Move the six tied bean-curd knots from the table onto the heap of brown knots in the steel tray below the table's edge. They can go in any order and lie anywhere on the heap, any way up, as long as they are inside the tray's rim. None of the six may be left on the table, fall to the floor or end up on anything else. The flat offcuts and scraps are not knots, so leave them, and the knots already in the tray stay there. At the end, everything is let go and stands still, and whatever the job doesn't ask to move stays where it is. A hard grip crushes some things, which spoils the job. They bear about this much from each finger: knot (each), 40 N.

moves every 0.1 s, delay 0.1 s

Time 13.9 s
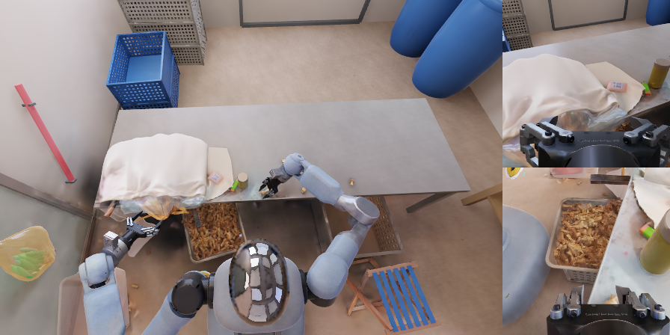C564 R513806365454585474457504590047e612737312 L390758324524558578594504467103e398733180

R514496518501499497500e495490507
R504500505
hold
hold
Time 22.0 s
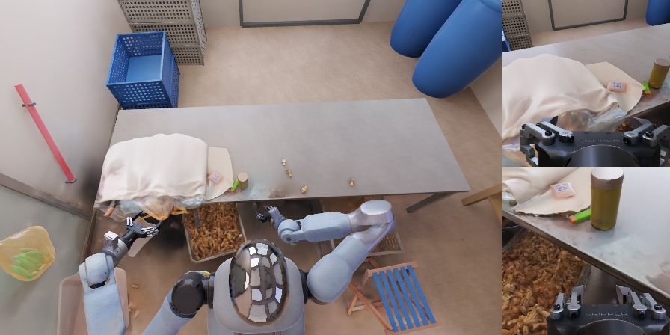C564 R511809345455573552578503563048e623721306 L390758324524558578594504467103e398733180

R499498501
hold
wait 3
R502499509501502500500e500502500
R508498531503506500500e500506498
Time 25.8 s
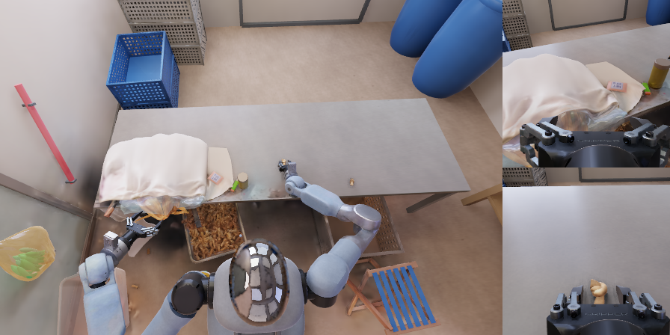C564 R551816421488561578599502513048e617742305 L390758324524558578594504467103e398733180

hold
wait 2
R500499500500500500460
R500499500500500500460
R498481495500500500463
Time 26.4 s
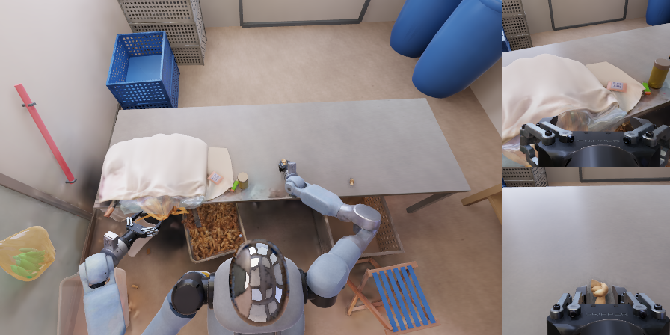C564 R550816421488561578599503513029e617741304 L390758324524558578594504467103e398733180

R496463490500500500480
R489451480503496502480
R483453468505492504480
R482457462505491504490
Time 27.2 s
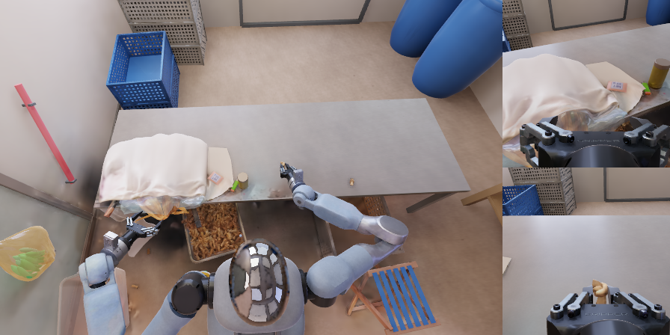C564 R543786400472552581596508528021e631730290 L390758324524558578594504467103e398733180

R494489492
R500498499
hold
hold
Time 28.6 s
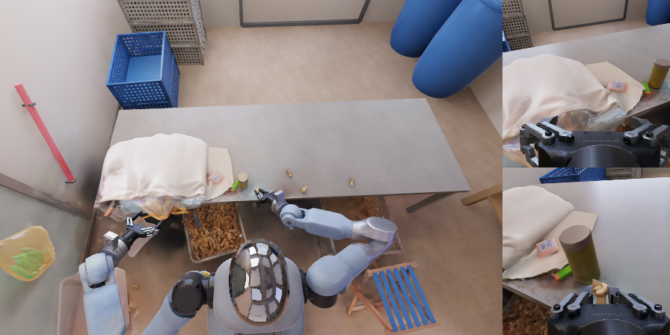C564 R502801363442557558579522558021e626740293 L390758324524558578594504467103e398733180

R426520394488479508490e480531505
R468506453496490504490e490515501
R485504472496495502490
hold
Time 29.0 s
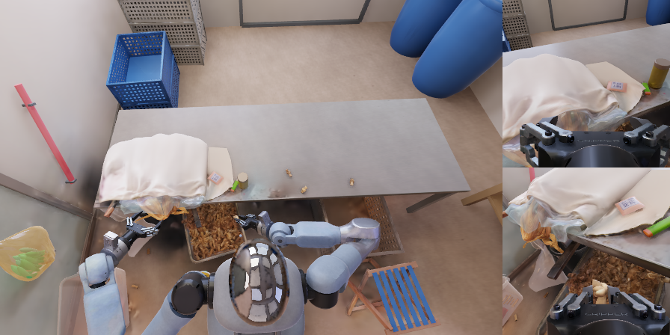C564 R479807332426557536561536571021e619750295 L390758324524558578594504467103e398733180

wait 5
R499504501e498502501
R495514506501499499490e493507503
R490528513502498498490e485514507
R486544517502498496490e478520510
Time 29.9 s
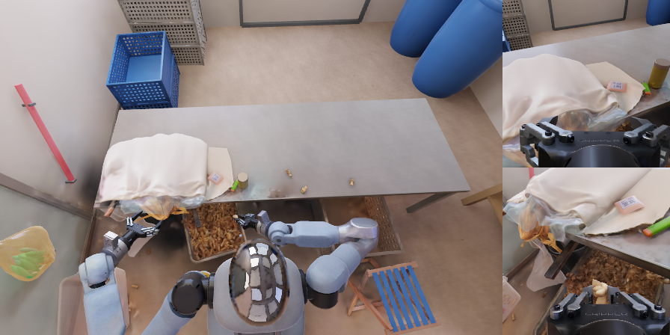C564 R477810334426557536561534572021e617752296 L390758324524558578594504467103e398733180

R484556520503497495490e472524512
R481565519504495494490e466527511
R480573518504495492490e461529510
R478577513503494491490e457530509
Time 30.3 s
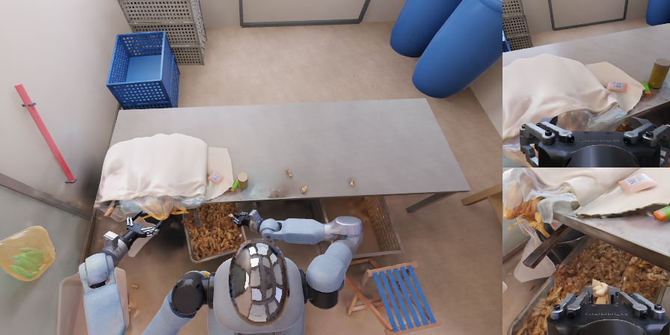C564 R469832341427560534558526577021e605762300 L390758324524558578594504467103e398733180

R479577509504493490490e455528506
R481575506504492490490e454526503
R482571501503492490490e455524500
R485565499503493490490e457520498
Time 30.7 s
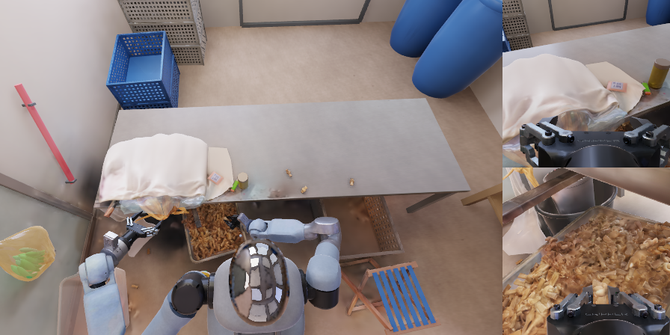C564 R457860343431566530550514585021e587773302 L390758324524558578594504467103e398733180

R488555496503493491490e461516497
R491545496502494492490e468512496
R495533497502496494490e476509496
R498520498501497497490e486505498
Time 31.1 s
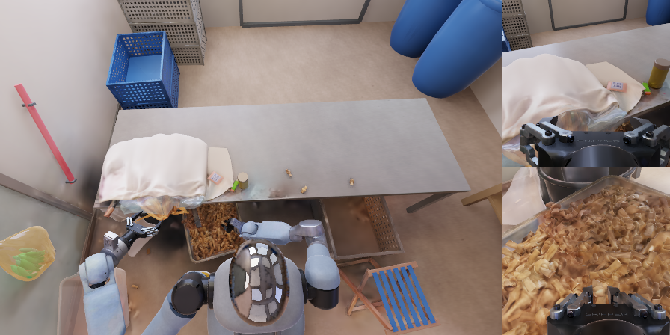C564 R450881341437573526542504590021e572779301 L390758324524558578594504467103e398733180

R500510499e495502499
R500503501
hold
hold
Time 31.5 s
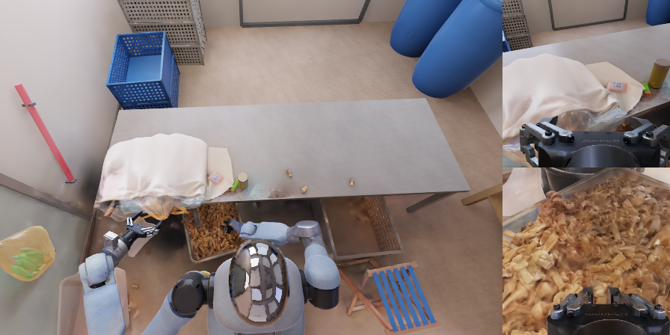C564 R451883341437574525541504591021e570780300 L390758324524558578594504467103e398733180

hold
R499498500500500500529
R499497500500500500529
R504483498500500500524
R511470497500500500508
R520458500501501501500
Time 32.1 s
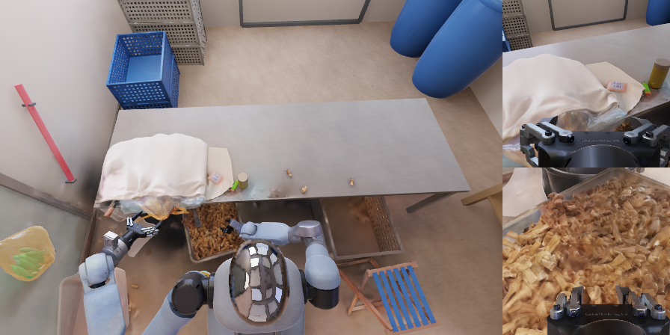C564 R452880340438574525541504591048e573779301 L390758324524558578594504467103e398733180

R526453500501502501500
R532454500500502501500
R533453501500502501500
R536454503
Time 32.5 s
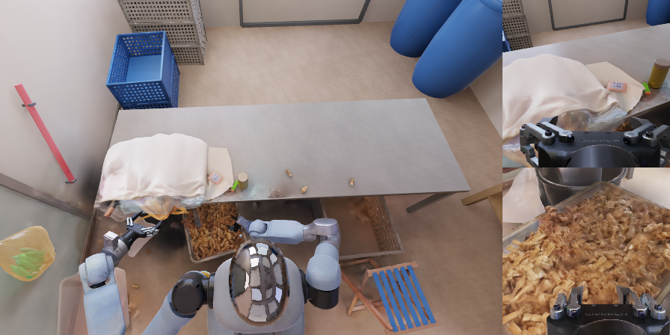C564 R466863341439574527545504589049e590772301 L390758324524558578594504467103e398733180

R536453503501502501500
R537454503
R536454501500502501500
R536454503500502501500e538462494
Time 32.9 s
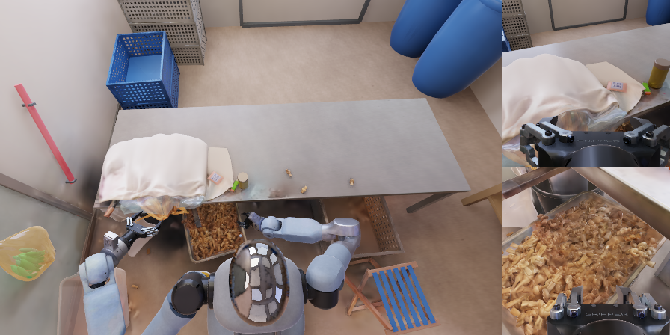C564 R482846342440574530548504588049e608761298 L390758324524558578594504467103e398733180

R536454503501502501500e536459493
R538455504502502501500
R538456502501502501500
R538456503500502501500
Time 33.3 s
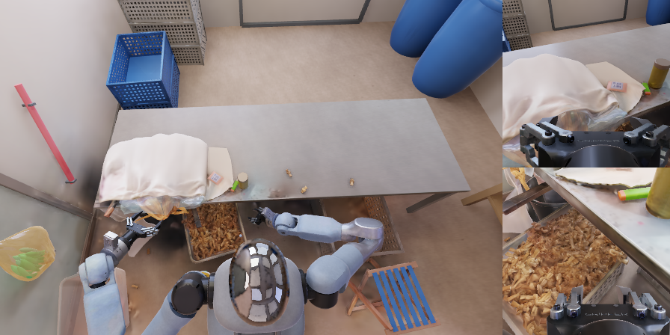C564 R501827344441573533552504586049e625743291 L390758324524558578594504467103e398733180

R537455503501502500500
R537456503501502500500e526457473
R536457503501502501500e523457470
R522474503
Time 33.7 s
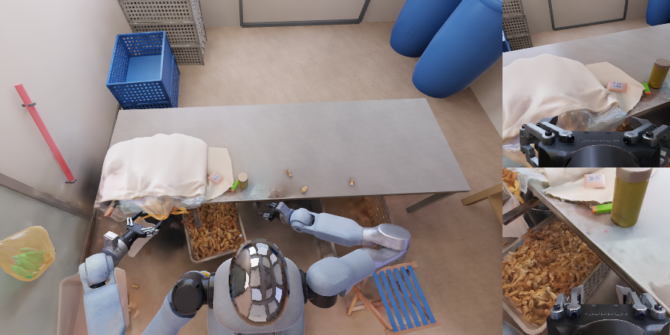C564 R517809346441573535554504584049e635730282 L390758324524558578594504467103e398733180

R505491500
R498499498
hold
hold
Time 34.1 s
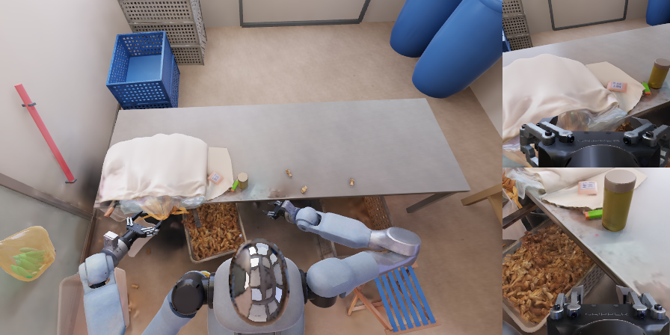C564 R519807346441573536555503584049e637725278 L390758324524558578594504467103e398733180

R507497515501505501500e500501499
R530492552504519503500e501503495
R564487589508534505500e502505491
R593486600509541505500e503504488
R601488584507539504500e502504489
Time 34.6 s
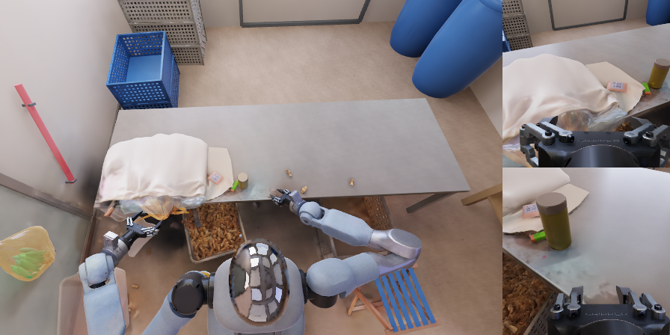C564 R535803370453566559579503561049e638726276 L390758324524558578594504467103e398733180

R576492552505527502500e502503492
R534498519502511500500e501501496
R507502503
R501501500
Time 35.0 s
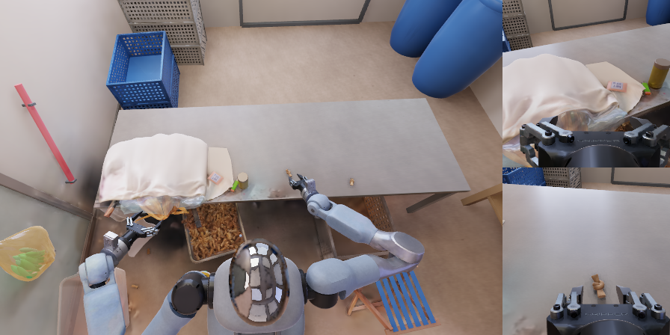C564 R559800389472561574594502534049e638728274 L390758324524558578594504467103e398733180

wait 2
R500510509e496507507
R495532529500498501500e488522522
R490550541500496500500e479533533
R496547533499497499500e481528527
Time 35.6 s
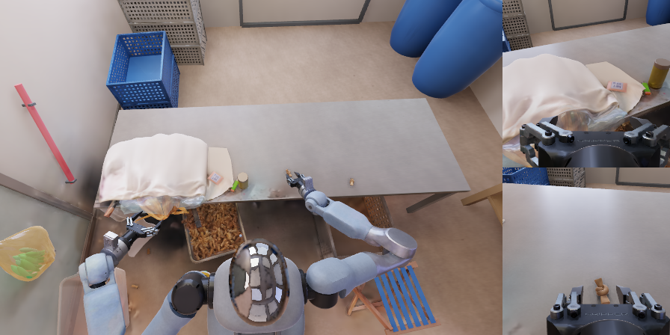C564 R556807396469560574593503537049e636732278 L390758324524558578594504467103e398733180

R502524515e491512512
R506507505
hold
hold
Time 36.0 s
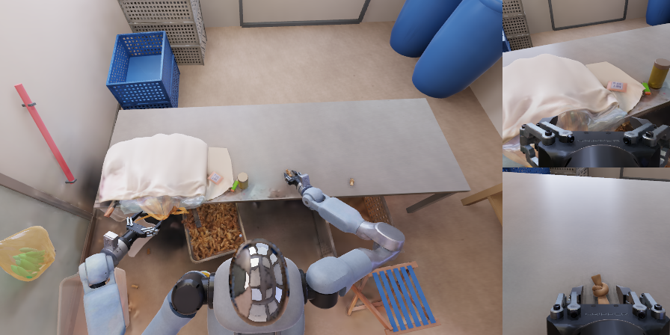C564 R555816402468561572592503539049e631738284 L390758324524558578594504467103e398733180

hold
hold
R500499500500500500460
R500498500500500500460
R500483495500500500463
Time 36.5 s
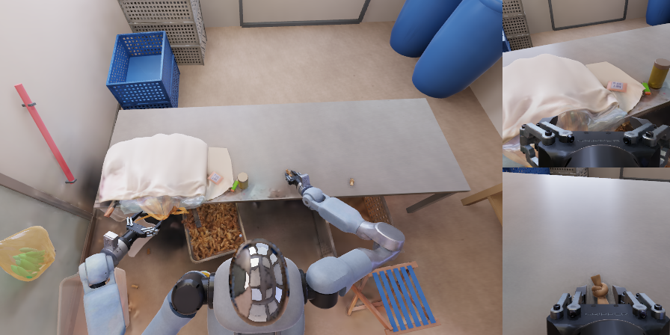C564 R556816402468561573592503539029e632737284 L390758324524558578594504467103e398733180

R500467489500500500481
R499459477501500500481
R497462463501499500481
R495479473
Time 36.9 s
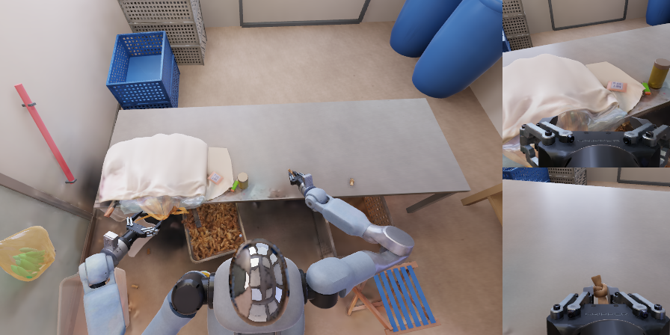C564 R557804395469561573593502538020e635732279 L390758324524558578594504467103e398733180

R494493490
R498501498
hold
hold
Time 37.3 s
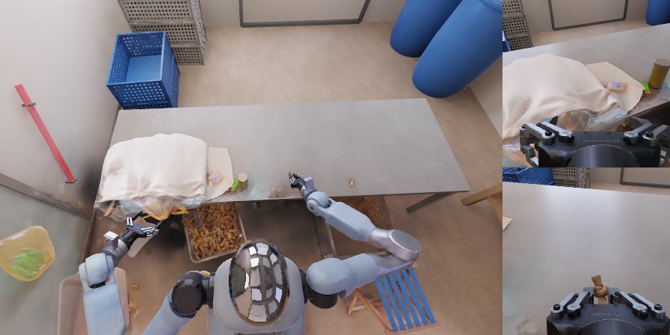C564 R556801391468560573592502539020e637729276 L390758324524558578594504467103e398733180

hold
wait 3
R443510472498489505490e494512509
R327516398494466517490e480539525
R355512409494471515490e483532520
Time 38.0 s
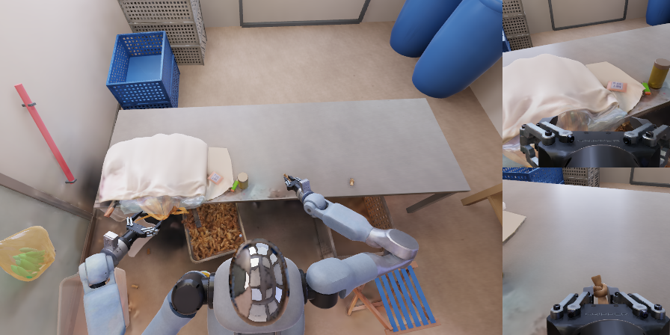C564 R539803382456560567587507550020e636733278 L390758324524558578594504467103e398733180

R341485366492465521490e475540521
R400482412497477514490e483527513
R410474404495478516490e482526511
R461484456498490508490e491513505
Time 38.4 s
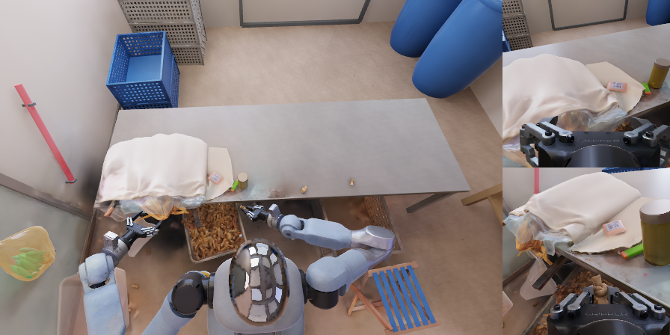C564 R484799338420548536554530579020e627747285 L390758324524558578594504467103e398733180

R482493477498496503490
hold
hold
hold
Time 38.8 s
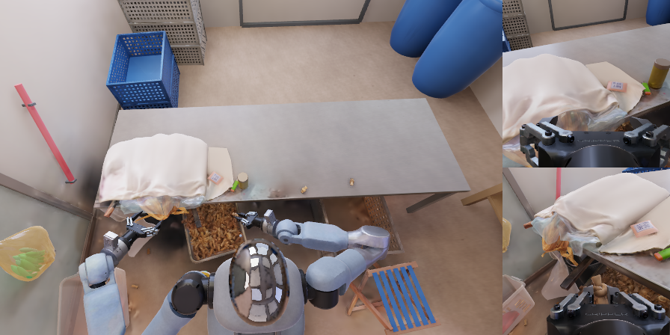C564 R479797332417546532550533580020e625749286 L390758324524558578594504467103e398733180

hold
R500503501e499501500
R497511505e495505503
R492524511501499499490e489512507
R489537516502499498490e483519510
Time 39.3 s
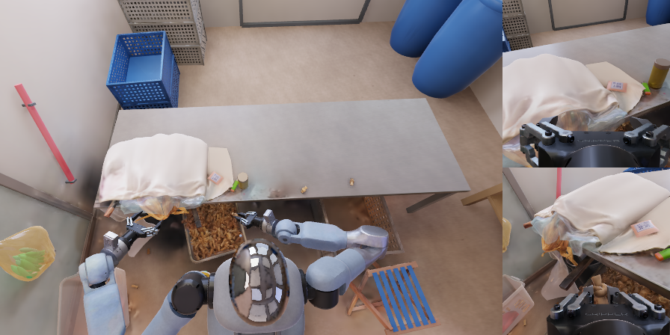C564 R477801334417546532549532581020e622752288 L390758324524558578594504467103e398733180

R486548519502499497490e477524512
R482558518502498496490e471527513
R479565516502498495490e466530513
R476571512502497494490e462531512
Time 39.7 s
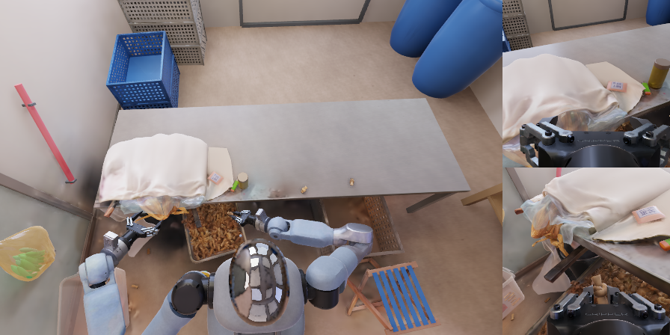C564 R470818340418548531547527584020e613761292 L390758324524558578594504467103e398733180

R473573507503495493490e458531510
R473574502504494492490e455530508
R472573497504494492490e453528505
R472571493504493492490e452525503
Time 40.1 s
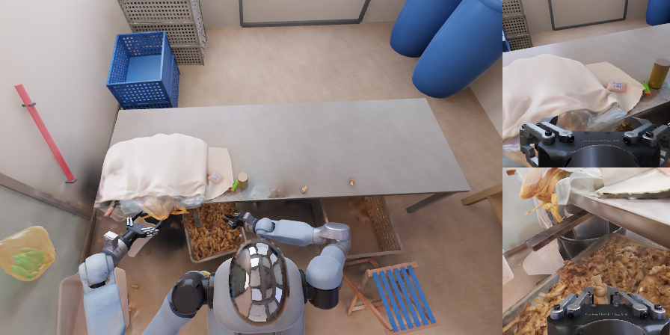C564 R455849341420554527541517590020e593774295 L390758324524558578594504467103e398733180

R472565489504492492490e452522501
R476559488504492492490e455518499
R478551487503493493490e459515497
R482543488503494494490e464511496
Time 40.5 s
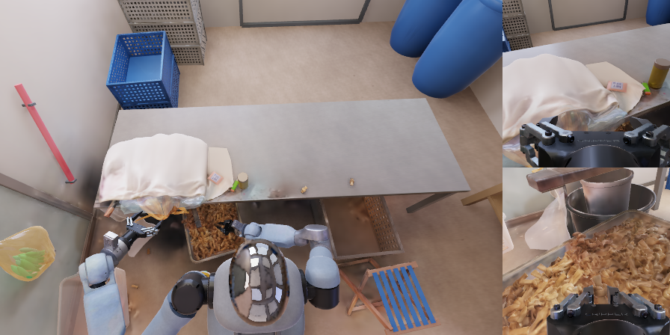C564 R442871335423560520531507595020e575782295 L390758324524558578594504467103e398733180

R486534489503494495490e470508496
R491526492502495496490e478505497
R496516496501498497490e487503498
R500507499e495501499
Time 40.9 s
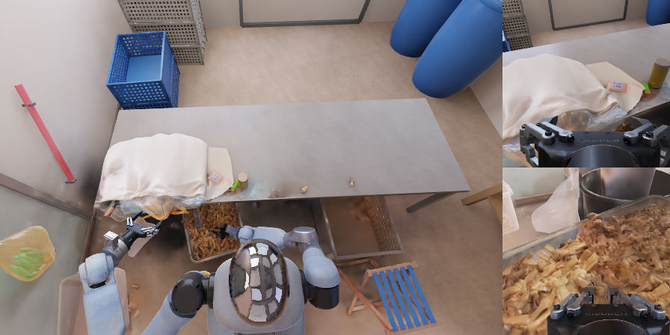C564 R437880331424563517525503597020e565785294 L390758324524558578594504467103e398733180

R501503500
hold
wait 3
R500499500500500500530
R500497500500500500530
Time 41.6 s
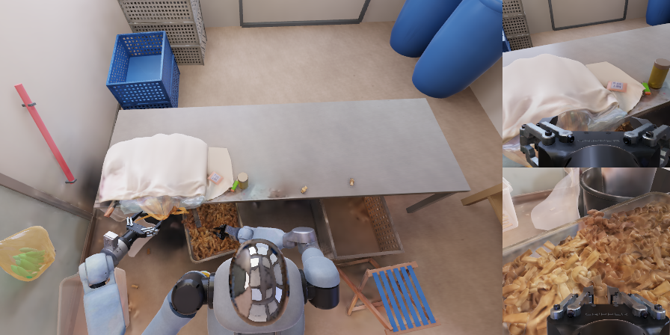C564 R437882331425564517525503597023e566785294 L390758324524558578594504467103e398733180

R506483499500500500525
R512469498500500500508
R523459500501497500500
R532456499501493500500
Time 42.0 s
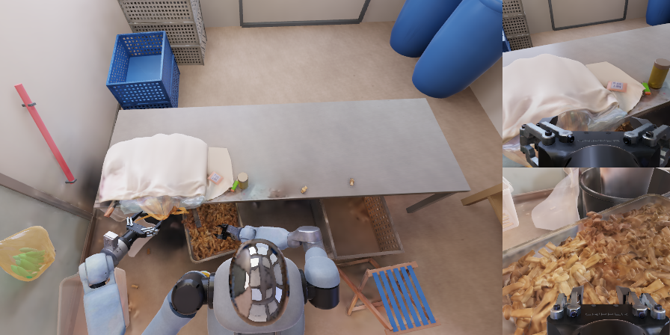C564 R442875330426565517524503597048e573783295 L390758324524558578594504467103e398733180

R542460501501492498500
R544462500501492498500
R544462499500492498500
R546464500500492497500
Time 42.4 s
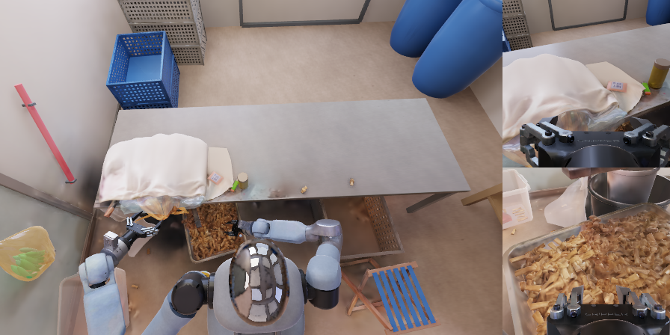C564 R460861330427568509514501599048e593771300 L390758324524558578594504467103e398733180

R546463501501492498500
R547464501501493498500
R547465501501493497500
R546464501501492497500
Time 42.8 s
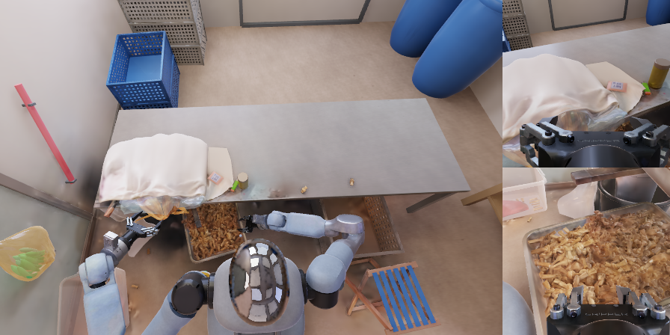C564 R480847331429571502503501600048e611756300 L390758324524558578594504467103e398733180

R547464502501492498500
R547465502501493498500
R548466502501493497500
R547465502501493497500
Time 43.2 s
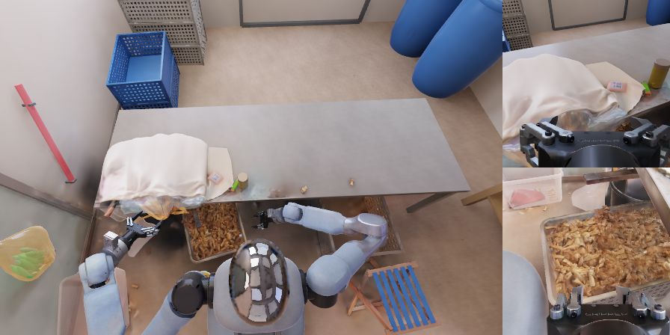C564 R500834331433574494492500600048e624740295 L390758324524558578594504467103e398733180

R547465503501493497500
R547466503501492498500
R548466504502493498500
R549466505502494497500
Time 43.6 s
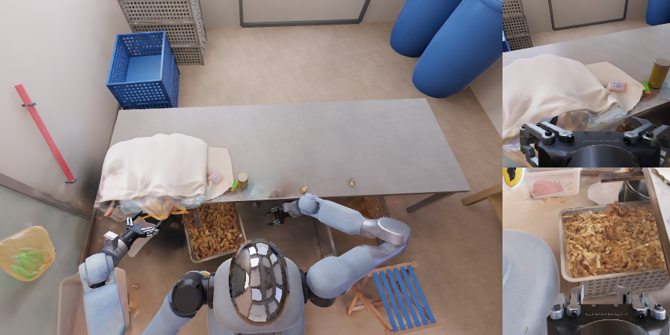C564 R521821331437577487481501598048e634726286 L390758324524558578594504467103e398733180

R547466504502493497500
R547467505502493497500
R528480505501497498500
R508493506
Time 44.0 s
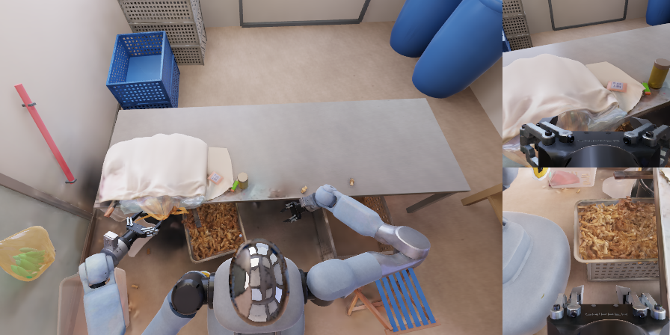C564 R539809332442579483472500596048e639718276 L390758324524558578594504467103e398733180

hold
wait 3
R504500505500499500500e499500503
R513502519501497498500e497500511
R527503537502495495500e493500521
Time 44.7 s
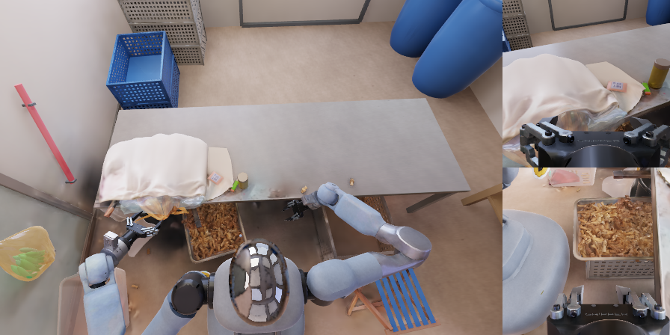C564 R542808335443580481469500595048e638717279 L390758324524558578594504467103e398733180

R540502553503494492500e490498529
R550498563504495490500e487495534
R556492565503495488500e484492535
R558486562503495487500e483490534
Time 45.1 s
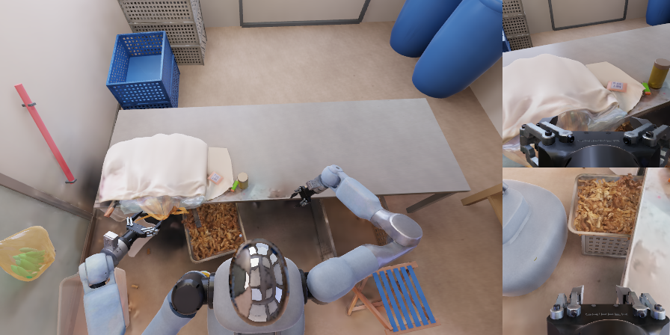C564 R556808354455587479460501592048e634716289 L390758324524558578594504467103e398733180

R554481555503496488500e484488530
R545481541502498490500e487489522
R528487526501500494500e491492514
R512495511e496497506
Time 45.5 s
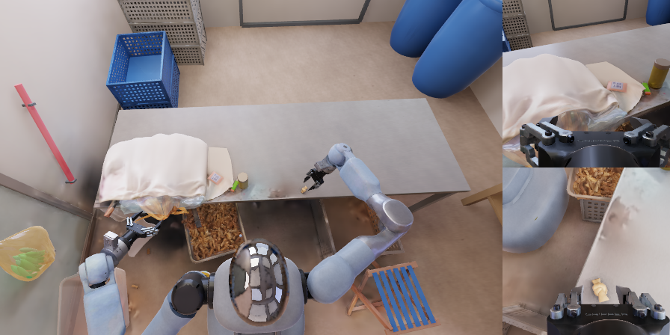C564 R576801374470593480456505590048e628712300 L390758324524558578594504467103e398733180

R504500502
hold
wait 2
R496517498500493500500e495506507
R488549493500482500500e485516518
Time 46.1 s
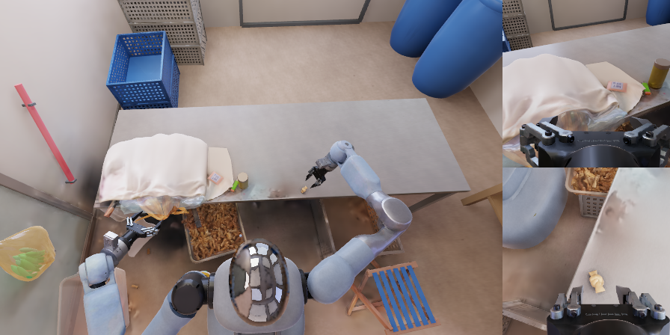C564 R576801375471594480454505589048e627712302 L390758324524558578594504467103e398733180

R484557488499480500500e483520521
R492532489498490500500e491512510
R499507499
R501500502
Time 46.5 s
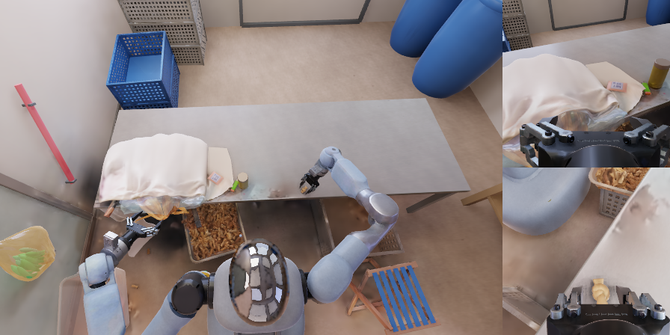C564 R572817371476593473437506578048e622717307 L390758324524558578594504467103e398733180

hold
hold
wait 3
R499500500500500500460
R500499500500500500460
